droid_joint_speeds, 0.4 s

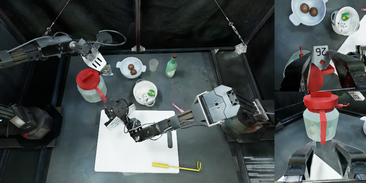R joints 9 45 -3 78 -59 -49, 78 141 75, 74 64 -21, 66 -75 0, 34. L joints 37 -8 26 -13 49 1, 201 143 164, 8 -42 -90, -75 -63 22, 35. Camera -223 11 811, 44 0 -90, -3 -100 -1

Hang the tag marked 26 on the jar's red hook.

[0.00, 0.00, 0.00, 0.00, 0.00, 0.00, 0.47, 0.02, 0.47, -0.49, 0.32, 0.39, -0.08, 1.00]
